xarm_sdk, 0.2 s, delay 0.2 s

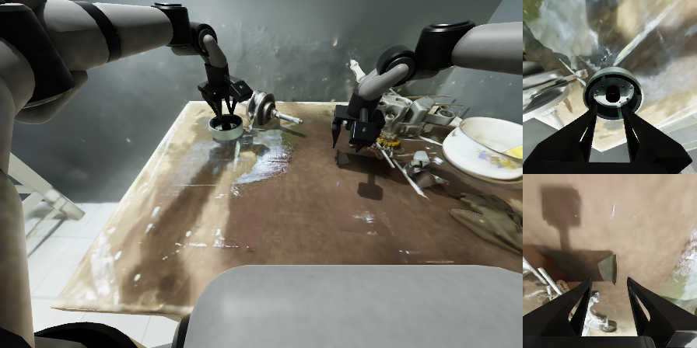R 453 -157 46, 0 1 -100, 28 96 1, 55. L 581 172 72, 3 -1 -100, -71 70 -3, 41. Base. Camera 64 60 338, 70 1 -71, 0 -100 -1
right.set_servo_cartesian([453.4, -157.2, 46.2, 179.4, -0.3, 163.6])
right.set_gripper_position(518)
left.set_servo_cartesian([580.9, 171.5, 71.6, -178.3, 0.5, -134.5])
left.set_gripper_position(385)
base.move(0.0, 0.0, 0.0)

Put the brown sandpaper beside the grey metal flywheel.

right.set_servo_cartesian([452.7, -159.2, 44.1, 179.8, -0.3, 163.8])
left.set_servo_cartesian([579.6, 171.6, 75.7, -178.8, 0.4, -134.7])
left.set_gripper_position(394)
